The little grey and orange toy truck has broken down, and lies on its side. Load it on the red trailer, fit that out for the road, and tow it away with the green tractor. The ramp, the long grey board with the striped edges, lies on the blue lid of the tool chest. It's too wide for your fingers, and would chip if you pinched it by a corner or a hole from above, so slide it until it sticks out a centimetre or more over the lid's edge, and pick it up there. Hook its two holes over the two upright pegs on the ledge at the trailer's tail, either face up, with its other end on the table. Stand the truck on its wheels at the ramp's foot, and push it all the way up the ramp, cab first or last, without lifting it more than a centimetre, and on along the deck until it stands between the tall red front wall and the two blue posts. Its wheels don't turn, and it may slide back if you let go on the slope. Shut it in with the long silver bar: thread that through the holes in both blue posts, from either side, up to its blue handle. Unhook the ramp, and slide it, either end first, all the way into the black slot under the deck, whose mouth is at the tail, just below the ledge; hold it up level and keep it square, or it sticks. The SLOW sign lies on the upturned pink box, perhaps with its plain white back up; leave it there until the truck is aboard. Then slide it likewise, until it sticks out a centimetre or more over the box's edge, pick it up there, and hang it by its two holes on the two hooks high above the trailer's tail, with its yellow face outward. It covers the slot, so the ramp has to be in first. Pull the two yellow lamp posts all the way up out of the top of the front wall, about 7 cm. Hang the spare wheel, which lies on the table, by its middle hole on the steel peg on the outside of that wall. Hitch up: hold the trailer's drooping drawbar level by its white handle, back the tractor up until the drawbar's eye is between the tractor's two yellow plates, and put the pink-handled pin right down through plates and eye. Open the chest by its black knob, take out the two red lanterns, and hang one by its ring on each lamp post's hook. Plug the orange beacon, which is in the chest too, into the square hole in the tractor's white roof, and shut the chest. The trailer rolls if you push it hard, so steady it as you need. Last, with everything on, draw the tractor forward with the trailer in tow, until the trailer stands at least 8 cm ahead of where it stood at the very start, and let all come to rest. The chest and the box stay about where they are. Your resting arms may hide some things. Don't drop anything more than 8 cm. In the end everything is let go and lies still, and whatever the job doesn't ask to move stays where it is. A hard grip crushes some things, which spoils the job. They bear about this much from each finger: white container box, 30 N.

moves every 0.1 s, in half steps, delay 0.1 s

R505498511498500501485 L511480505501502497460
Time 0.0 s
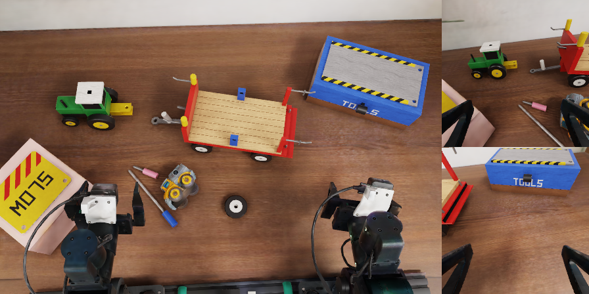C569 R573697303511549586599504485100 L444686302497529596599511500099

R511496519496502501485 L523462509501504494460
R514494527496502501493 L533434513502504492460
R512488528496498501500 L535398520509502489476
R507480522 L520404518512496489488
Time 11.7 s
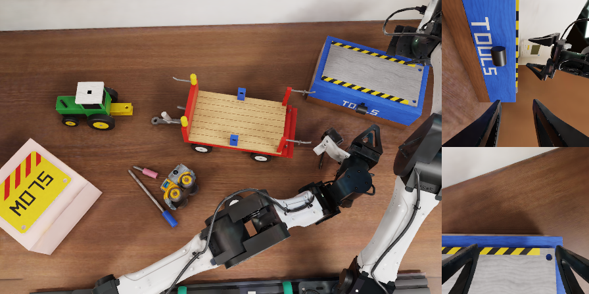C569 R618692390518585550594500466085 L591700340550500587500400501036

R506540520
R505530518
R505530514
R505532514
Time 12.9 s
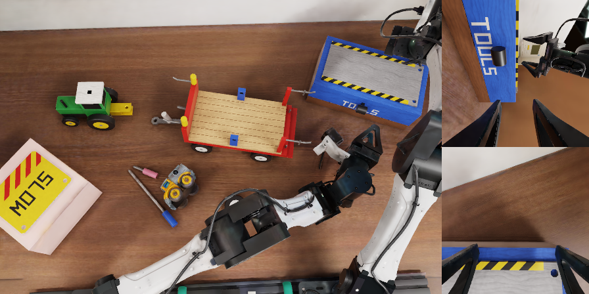C569 R618695393518583552594501466085 L591700340550500587500400500036

R500538500494500502500
R500520500
hold
hold
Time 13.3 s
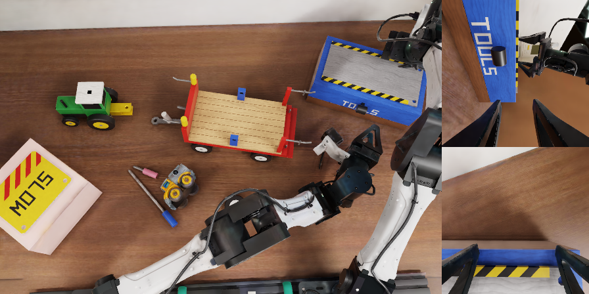C569 R618700392517585550594501466085 L591701340550501587500400501036

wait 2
R496504491496502501500
R493508483492502503500
R492506474491504504500
R490508468489506505500
R490506461487510506500
R488506457487512506500
R486506454487514506500
R486506454486514507500
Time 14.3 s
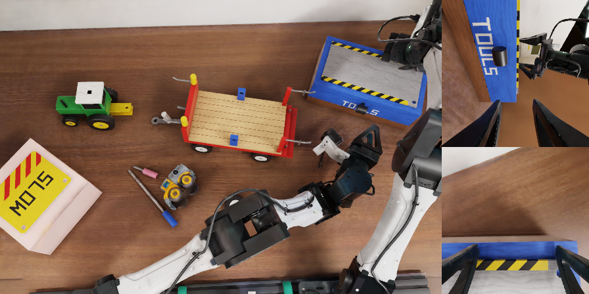C569 R618700389518586547593500463085 L591701340550501587500400501036

R486508454486514507500
R486508454486512507500
R484510452486512507500
R483510454486512507500
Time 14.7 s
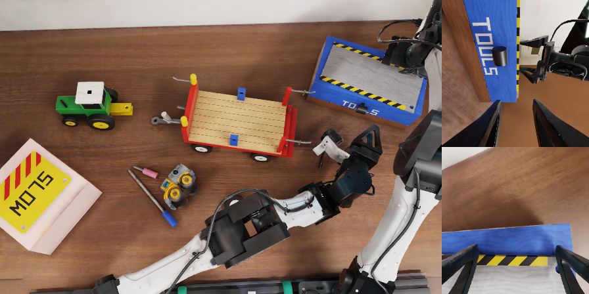C569 R618700385519588543591501458085 L591701340550501587500400501036

R482512452486512507500
R482514452486512507500
R483514454484512508500
R484514455486510507500
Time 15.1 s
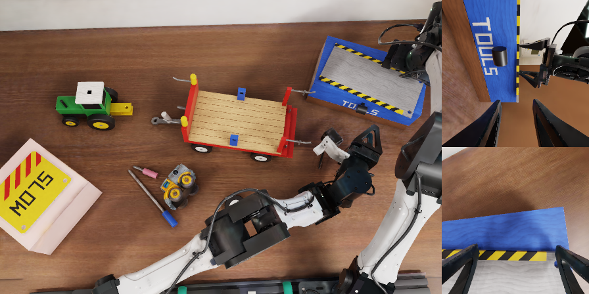C569 R617699381520590540589500454085 L591701340550501587500400501036

R485514460487508509500
R483514461488508508500
R481514462487506506500
R481514462486504505500
